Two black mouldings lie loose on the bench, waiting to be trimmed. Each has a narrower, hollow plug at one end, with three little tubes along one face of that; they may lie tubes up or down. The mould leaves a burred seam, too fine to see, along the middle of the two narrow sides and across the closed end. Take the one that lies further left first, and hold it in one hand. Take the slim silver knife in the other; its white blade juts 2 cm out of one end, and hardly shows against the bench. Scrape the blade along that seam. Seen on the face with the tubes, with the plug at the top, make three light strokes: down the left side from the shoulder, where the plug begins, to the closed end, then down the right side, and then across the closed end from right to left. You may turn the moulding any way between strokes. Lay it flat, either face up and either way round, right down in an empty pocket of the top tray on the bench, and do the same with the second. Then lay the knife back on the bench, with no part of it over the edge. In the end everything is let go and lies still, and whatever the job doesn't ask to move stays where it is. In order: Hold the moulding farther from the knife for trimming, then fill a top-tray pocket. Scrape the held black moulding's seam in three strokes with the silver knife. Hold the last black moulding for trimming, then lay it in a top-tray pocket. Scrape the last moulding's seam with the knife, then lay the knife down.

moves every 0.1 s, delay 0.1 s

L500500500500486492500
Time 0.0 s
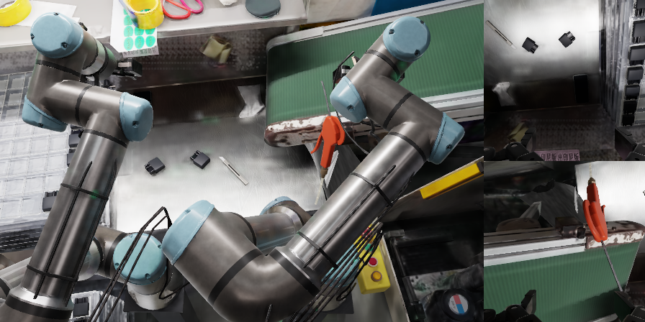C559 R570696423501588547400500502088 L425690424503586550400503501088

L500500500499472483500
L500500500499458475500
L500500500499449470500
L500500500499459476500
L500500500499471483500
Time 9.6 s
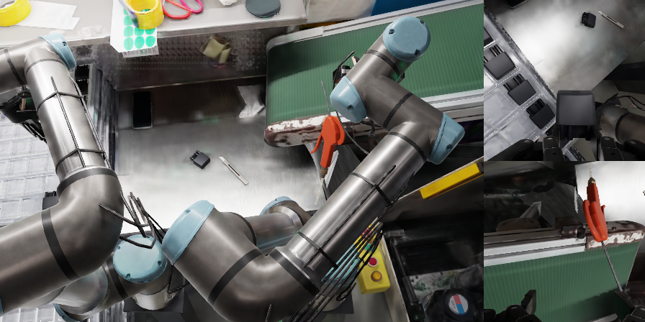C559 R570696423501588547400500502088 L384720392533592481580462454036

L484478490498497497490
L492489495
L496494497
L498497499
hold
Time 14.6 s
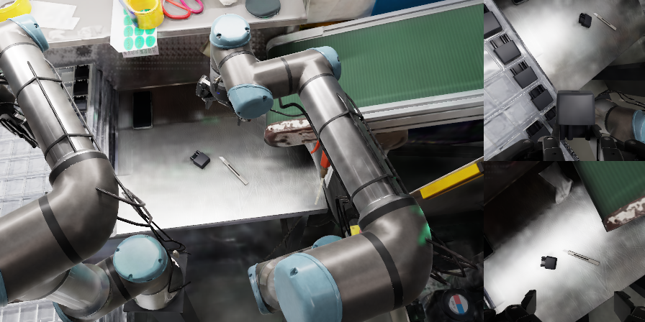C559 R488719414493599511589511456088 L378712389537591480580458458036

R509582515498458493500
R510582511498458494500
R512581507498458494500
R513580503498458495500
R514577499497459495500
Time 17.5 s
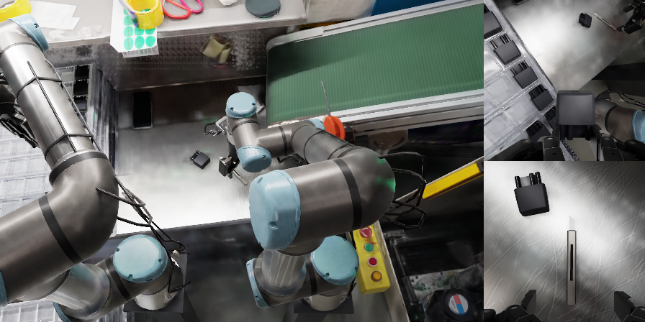C559 R498786414500600501576500565088 L378712389537591480580458458036

R500533497
R500518498
R500509498
R500505499
R500503499
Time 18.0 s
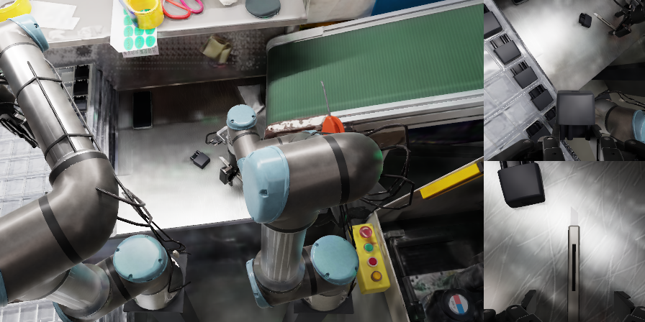C559 R498796413500600501576500565088 L378712389537591480580458458036

hold
hold
hold
hold
hold
R500499500500500500460
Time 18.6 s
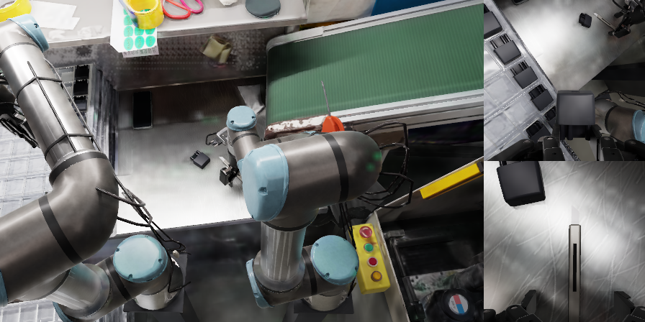C559 R498797413500600500576500565088 L378712389537591480580458458036

R500499500500500500460
R500499500500500500460
hold
R500499501500500500460
R500499501500500500464
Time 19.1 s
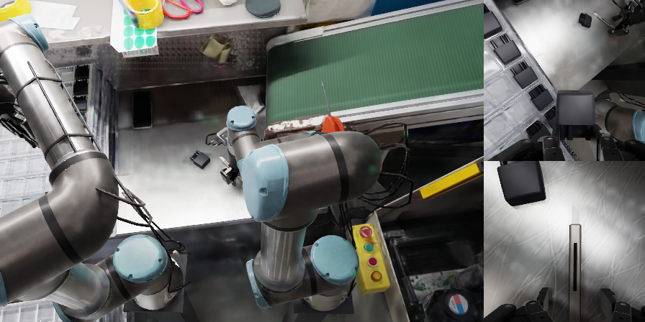C559 R498797413500600500576500565055 L378712389537591480580458458036

R500500501500500500478
R500500501500500500479
R500500501500500500485
hold
hold
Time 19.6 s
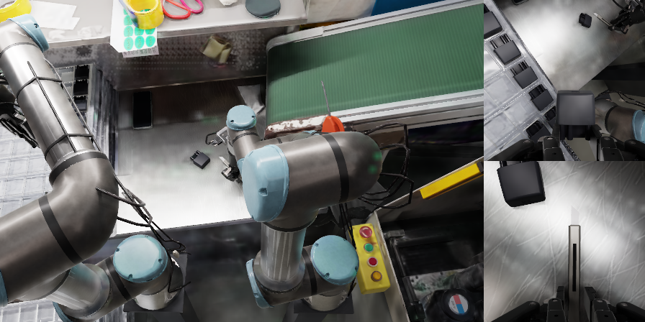C559 R498796413500600500576500565026 L378712389537591480580458458036

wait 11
R500500499
hold
hold
R500500499500500500474
R500500499500500500474
R500500499500500500474
hold
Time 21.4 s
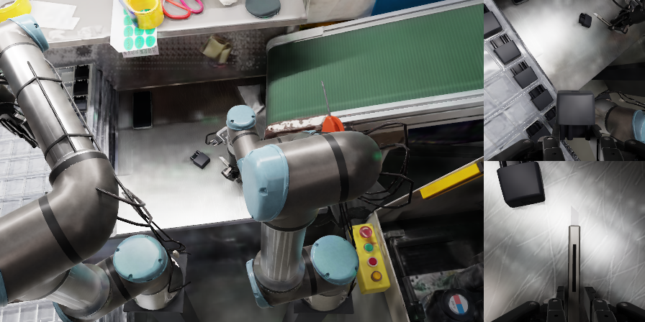C559 R498796413500600500576500565021 L378712389537591480580458458036

R501499499500500500484
R501499499500500500488
R501499499500500500488
R501499499500500500488
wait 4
R501492501
R502484501501499501490
R501467500505494505490
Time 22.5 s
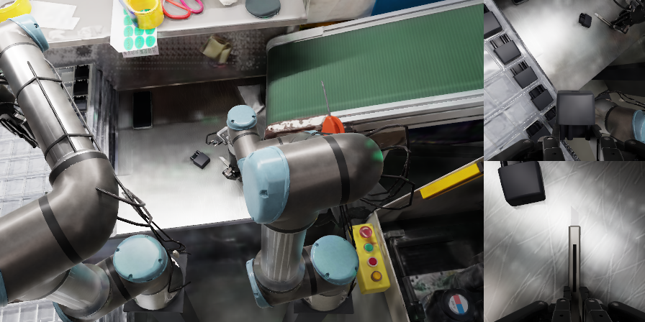C559 R498796413500600500576500566013 L378712389537591480580458458036

R498453501509490509490
R491443498512486513490
R485439495514484515490
R477438493516482516490
R471439491516482516490
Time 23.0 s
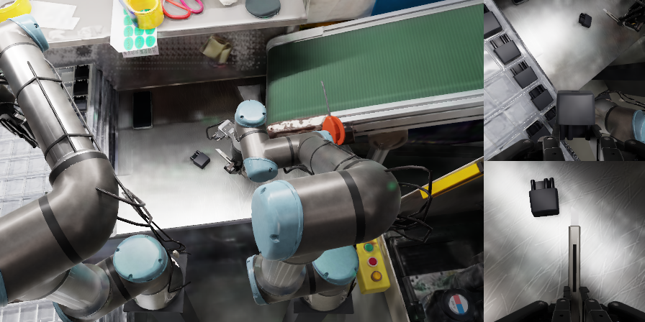C559 R497782413490599509568501573013 L378712389537591480580458458036

R464441490517481516490
R460444489517481516490
R456446488517481517490
R452448487517481517490
R449450486516481517490
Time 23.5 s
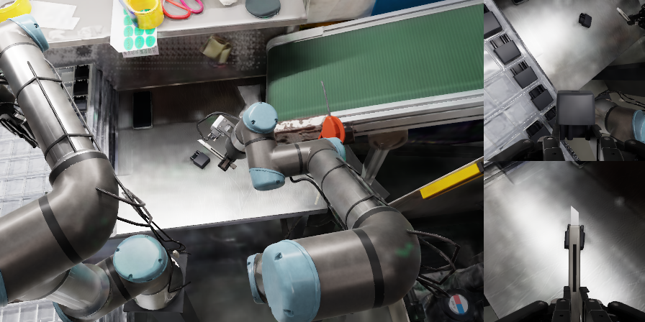C559 R486765410470593522553497585013 L378712389537591480580458458036

R447452485516481517490
R446454485516481517490
R445455484517481517490
R458466488513486513490
R471477491509490509490
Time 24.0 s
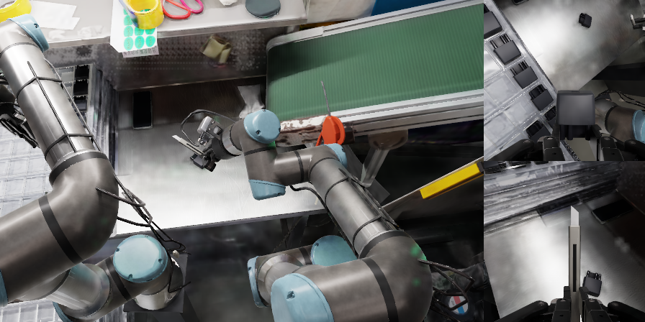C559 R471750406450582529537490592013 L378712389537591480580458458036

R483487494505494505490
R491493497503497502490
R495497498
R497498499
hold
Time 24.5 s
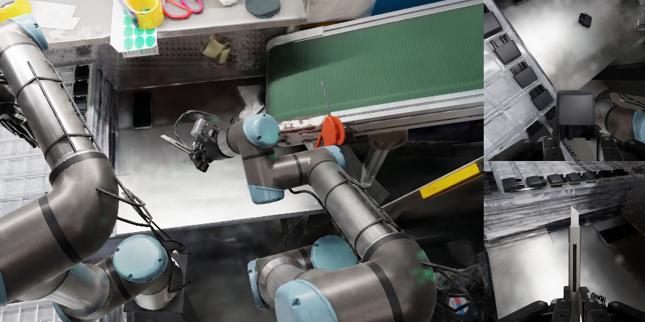C559 R465746404443577530531487594013 L378712389537591480580458458036

hold
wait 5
L513506504499500497490
L545521515498500490490
L590540523494501481490
L632556525490501473490
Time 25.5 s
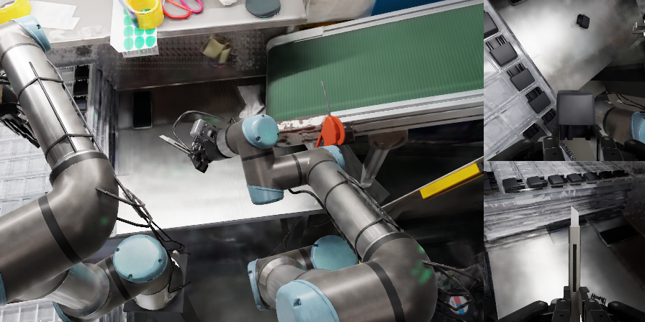C559 R465746404443577530531486594013 L382714390540589480579455458036

L615547519490501477490
L629549509487500474490
L623544497485500476490
L595534494487500482490
L577526491489500486490
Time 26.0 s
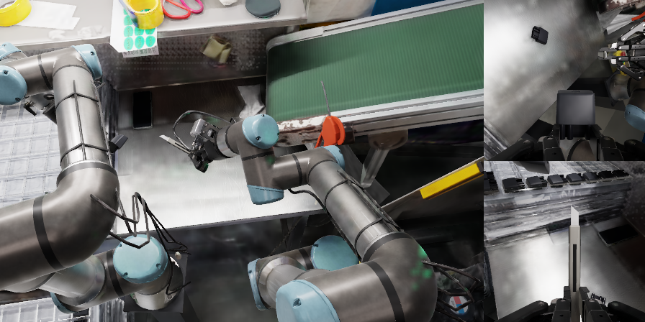C559 R465746404443577530531486594013 L418729395561574470564432464036

L549516493492500491490
L529510495495500495490
L516505497497500497490
L508503498
L504501499
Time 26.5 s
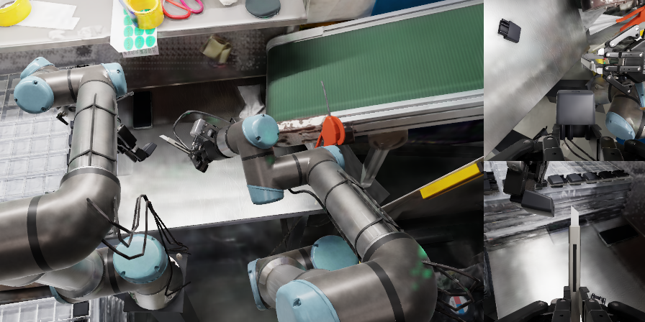C559 R465746404443577530531486594013 L433734393567565464557424470036

hold
hold
hold
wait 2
R499501499 L499500501486486508490
R498503497 L499500501472473515490
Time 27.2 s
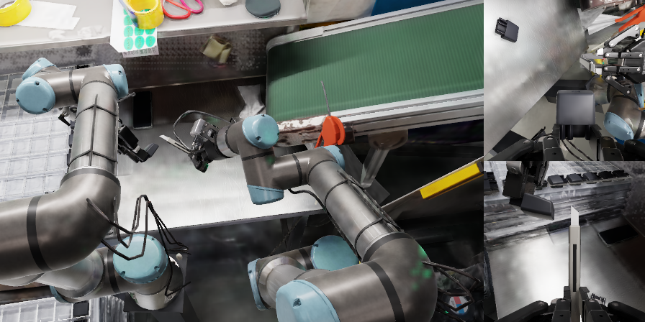C559 R465746404443577530531486594013 L434734393568564464557423471036

R496504497 L499500500458460522490
R496505496 L499500500449451527490
R493508495 L499500500444447529490
R490510493 L500500500442445530490
R488512492 L500500500446449528490
